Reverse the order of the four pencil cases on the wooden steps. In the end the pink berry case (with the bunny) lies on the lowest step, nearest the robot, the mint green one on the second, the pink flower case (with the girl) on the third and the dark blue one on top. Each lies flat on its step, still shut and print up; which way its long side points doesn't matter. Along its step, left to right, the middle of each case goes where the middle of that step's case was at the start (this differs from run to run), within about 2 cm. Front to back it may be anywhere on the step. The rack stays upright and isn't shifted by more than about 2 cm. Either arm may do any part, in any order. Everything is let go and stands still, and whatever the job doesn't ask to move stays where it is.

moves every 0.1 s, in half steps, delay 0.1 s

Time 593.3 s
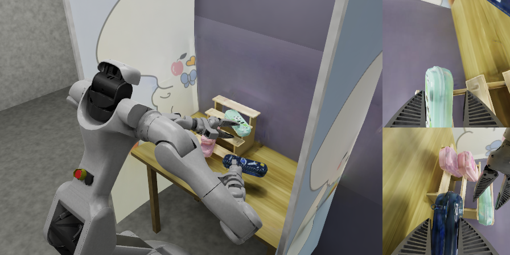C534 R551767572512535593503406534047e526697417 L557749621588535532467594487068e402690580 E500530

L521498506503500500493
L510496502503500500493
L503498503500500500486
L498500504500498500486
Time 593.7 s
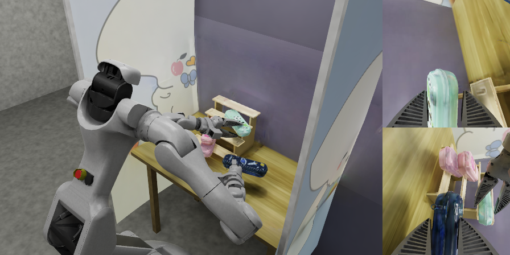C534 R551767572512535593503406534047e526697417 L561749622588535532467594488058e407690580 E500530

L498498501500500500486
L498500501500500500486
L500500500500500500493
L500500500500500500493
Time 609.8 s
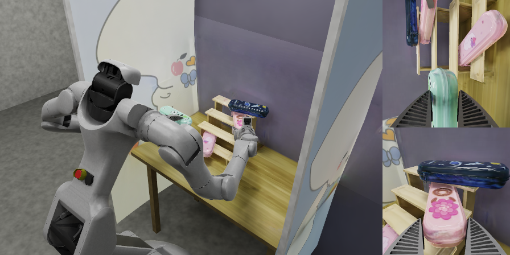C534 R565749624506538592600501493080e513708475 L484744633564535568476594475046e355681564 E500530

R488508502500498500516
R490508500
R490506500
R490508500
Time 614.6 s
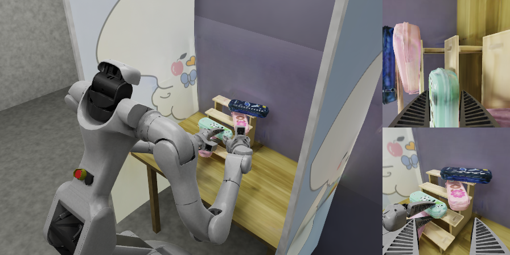C534 R550734583505538592600501494097e503714435 L539763631565531569478595479054e408705562 E500530

hold
hold
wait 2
L492498491
L483498483
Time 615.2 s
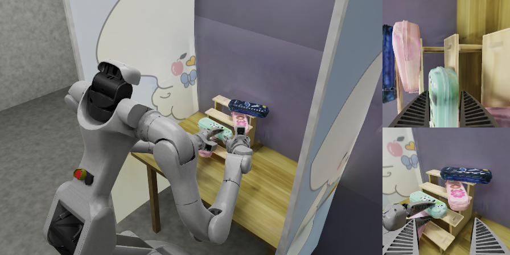C534 R550734583505538592600501494097e503714435 L538763631565531570478595478054e407705562 E500530

L473496470
L467496460
L463494455
L461494452
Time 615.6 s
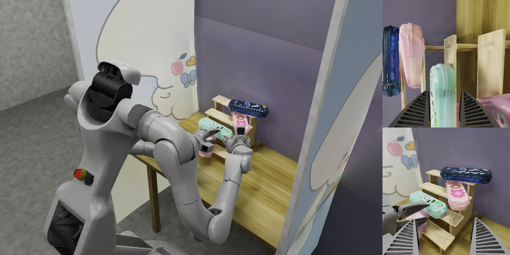C534 R550734583505538592600501494097e503714435 L533761626564531570478595479054e402706560 E500530

L459488451
L459482451
L470484460
L477490469
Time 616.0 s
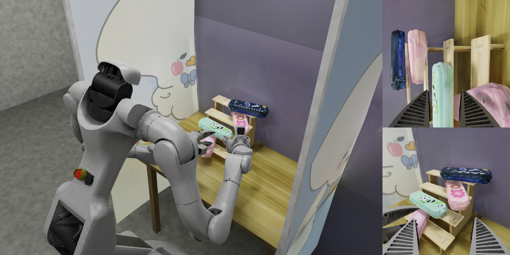C534 R550734583505538592600501494097e503714435 L525758618564531570478595479054e394707558 E500530

L489496480
L497500490
L501500494
L503500495
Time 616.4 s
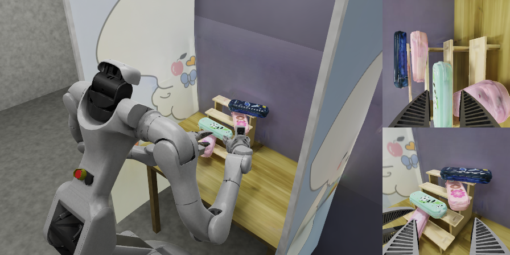C534 R550734583505538592600501494097e503714435 L523757615564531570478595478054e391707557 E500530

L502500496
hold
hold
hold
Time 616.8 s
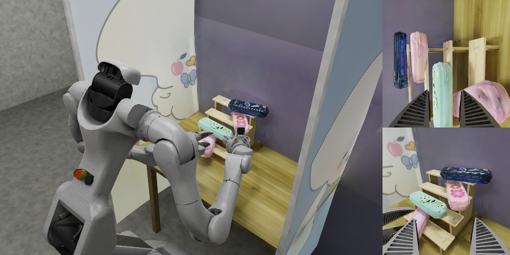C534 R550734583505538592600501494097e503714435 L523757615564531570478595478054e391707557 E500530

hold
hold
hold
hold
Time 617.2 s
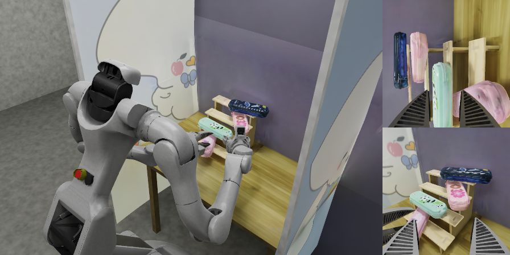C534 R550734583505538592600501494097e503714435 L523757615565531570478595478054e391707557 E500530

hold
hold
hold
hold
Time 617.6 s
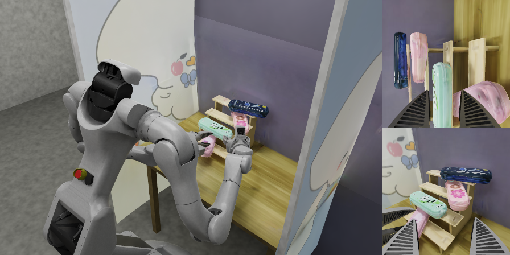C534 R550734583505538592600501494097e503714435 L523757615565531570478595478054e391707557 E500530

hold
hold
hold
hold
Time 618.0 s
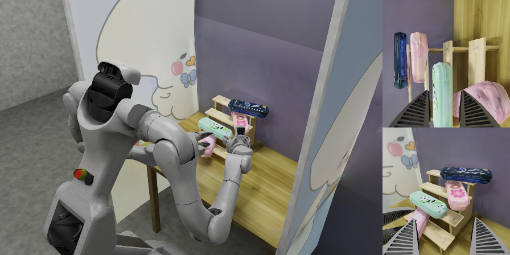C534 R550734583505538592600501494097e503714435 L523757615565531570478595478054e391707557 E500530

done
